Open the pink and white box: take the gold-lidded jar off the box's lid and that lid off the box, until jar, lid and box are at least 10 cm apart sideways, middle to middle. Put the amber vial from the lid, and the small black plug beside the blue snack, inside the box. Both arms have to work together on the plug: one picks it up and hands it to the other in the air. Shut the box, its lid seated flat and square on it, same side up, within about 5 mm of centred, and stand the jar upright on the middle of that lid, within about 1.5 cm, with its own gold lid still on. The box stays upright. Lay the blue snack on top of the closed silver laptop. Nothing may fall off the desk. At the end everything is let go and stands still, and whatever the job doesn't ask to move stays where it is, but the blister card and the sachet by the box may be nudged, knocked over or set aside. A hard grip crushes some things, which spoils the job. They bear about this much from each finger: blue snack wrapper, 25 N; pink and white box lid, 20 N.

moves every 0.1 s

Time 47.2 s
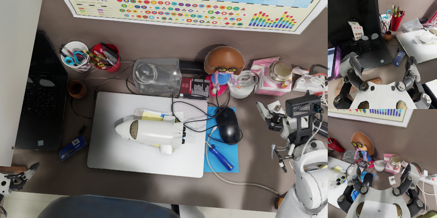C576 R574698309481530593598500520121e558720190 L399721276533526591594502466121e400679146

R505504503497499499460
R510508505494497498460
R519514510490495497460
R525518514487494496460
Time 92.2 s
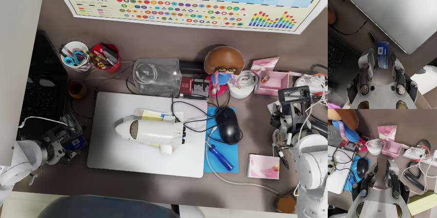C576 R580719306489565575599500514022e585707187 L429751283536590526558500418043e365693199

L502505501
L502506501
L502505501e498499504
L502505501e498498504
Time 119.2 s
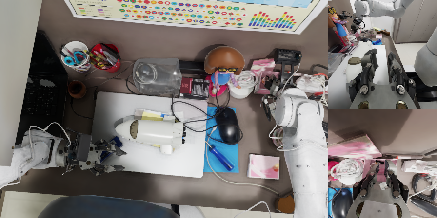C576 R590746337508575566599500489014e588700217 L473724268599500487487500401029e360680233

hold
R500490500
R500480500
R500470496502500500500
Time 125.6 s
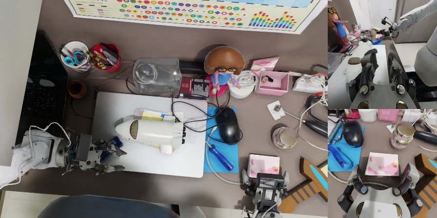C576 R577753265512543589599493490119e567687139 L473724268599500487487500401029e360680233

R501504502
R501502501
hold
hold
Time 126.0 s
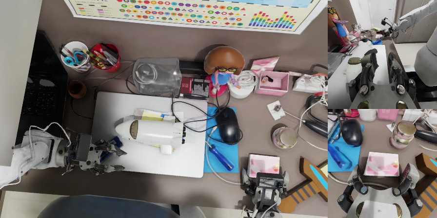C576 R577754265512543589599493490119e567688140 L473724268599500487487500401029e360680233

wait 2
R500500501500500500495
R500500500500500500495
R500500500500501500492
R500500500500501500492
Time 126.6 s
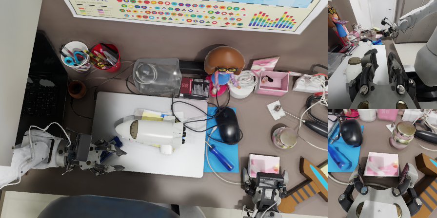C576 R577754265512543589599493490114e567688140 L473724268599500487487500401029e360680233

R499500500500500500492
R500500500500500500492
R500499500500500500492
R500499500500500500492
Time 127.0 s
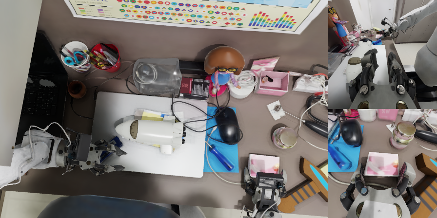C576 R577754265512543589599493490104e567688140 L473724268599500487487500401029e360680233

R500500500500500500492
R500500500500500500492
R500500500500500500492
R500500500500500500495
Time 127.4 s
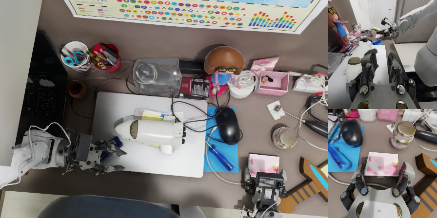C576 R577754265512543589599493490102e567688140 L473724268599500487487500401029e360680233

R500500500500500500506
R500491501
R500482501
R501468503
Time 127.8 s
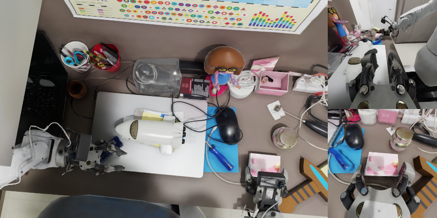C576 R577749265512543589599494490102e567686139 L473724268599500487487500401029e360680233

R501460504
R502460518
R504465529
R505477537
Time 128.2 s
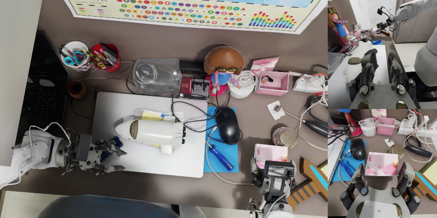C576 R578736273512544589599494489102e570686141 L473724268599500487487500401029e360680233

R505488539
R505495538e511529531
R503496524e504519520
R503497525502501500500
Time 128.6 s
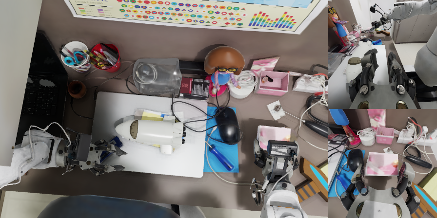C576 R580734285513543589599494489102e575695152 L473724268599500487487500401029e360680233

R504500532
R505497538
R504496525
R504497525
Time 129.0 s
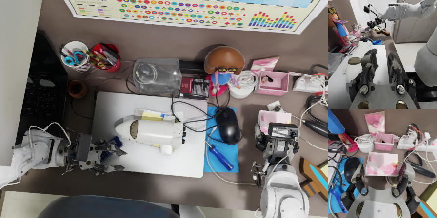C576 R582734297513543589599493489102e579702163 L473724268599500487487500401029e360680233

R504500531
R505498538
R504498525
R504498525
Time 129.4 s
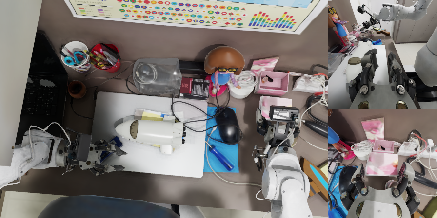C576 R583734308513543589599494489102e581706174 L473724268599500487487500401029e360680233

R504500531500501500500
R505497536
R505497536
R505499533
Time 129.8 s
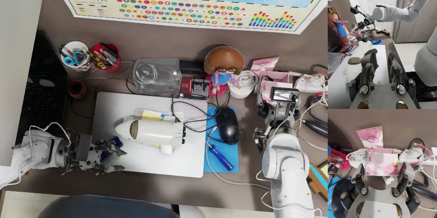C576 R586735321514543589599493488102e582709186 L473724268599500487487500401029e360680233

R504500525
R503501520
R502502518
R502501515
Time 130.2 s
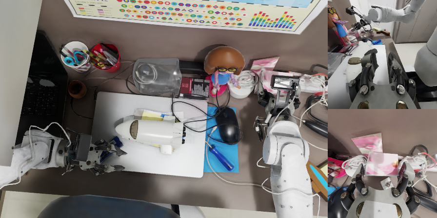C576 R587735329514543589599493488102e581710194 L473724268599500487487500401029e360680233

R502501513
R501501509e495504509
R500503505
R500505503
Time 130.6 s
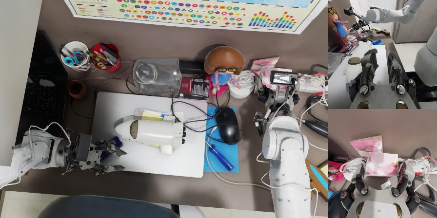C576 R587737332514543589599493488102e579711197 L473724268599500487487500401029e360680233

R501506502
R500507502
R500506501
R500503501
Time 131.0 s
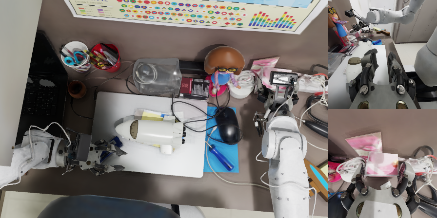C576 R587739333514543589599494487102e579712198 L473724268599500487487500401029e360680233

hold
hold
hold
R500501500500500500519
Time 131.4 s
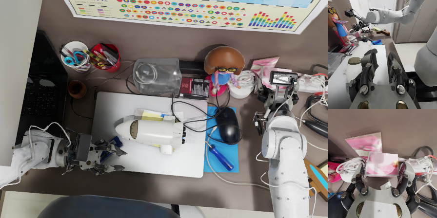C576 R587739333514542589599494487104e579712198 L473724268599500487487500401029e360680233

R500501500500500500519
R500501500500500500513
R499500500
hold
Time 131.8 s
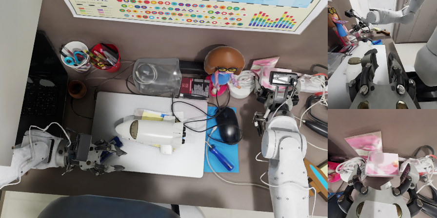C576 R587739333514543589599493488119e579712198 L473724268599500487487500401029e360680233

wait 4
R500490497
R500481493
R504481481499502501500
R507486470497504502500
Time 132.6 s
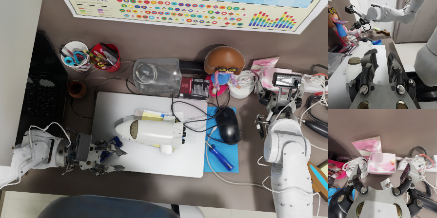C576 R588733328515544589599495486119e580711194 L473724268599500487487500401029e360680233

R506491472496504501500
R507495471496504501500
R508498467496504503500
R509500464496505503500
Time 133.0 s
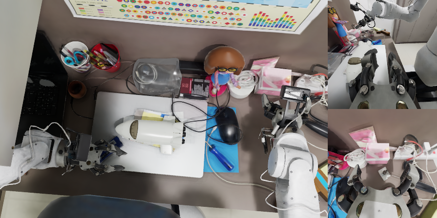C576 R590731315519549585598497480119e582708184 L473724268599500487487500401029e360680233

R507500476497504501500
R506501475497503502500
R507500468496504503500
R509501463495505502500
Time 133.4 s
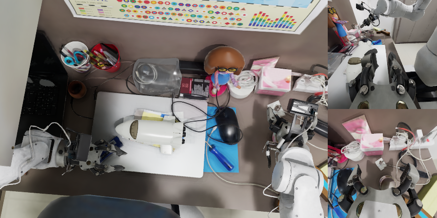C576 R593731305522554582597499475119e581707176 L473724268599500487487500401029e360680233

R505501476497503501500e492498481
R503504478498502501500e489499481
R502507476499502502500
R502508476
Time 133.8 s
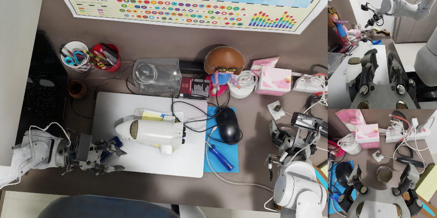C576 R594733294524557579596500471119e577705167 L473724268599500487487500401029e360680233

R502507480498502501500
R501505484
R501503491
R500504493
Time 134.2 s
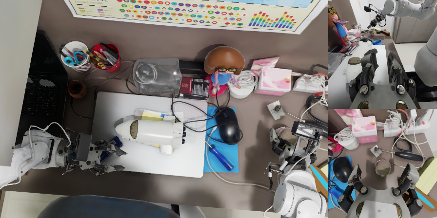C576 R595735289524558578595500470119e575704162 L473724268599500487487500401029e360680233

R500504493
R499504493
R500504493
R500504493
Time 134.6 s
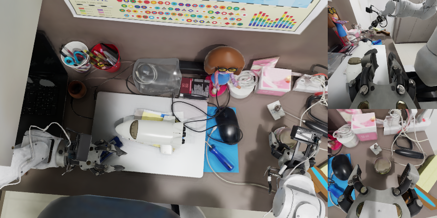C576 R594737286524558578595500470119e573703159 L473724268599500487487500401029e360680233

R500504493
R500502496
hold
hold
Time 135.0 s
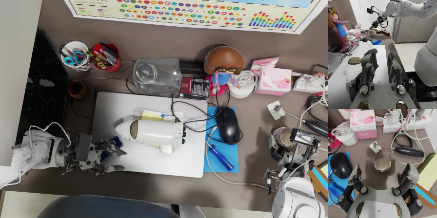C576 R594738285524558578595500470119e573703158 L473724268599500487487500401029e360680233

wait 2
R500506502500500500495
R501512503500500500495
R501515504500500500492
R500513504500500500492
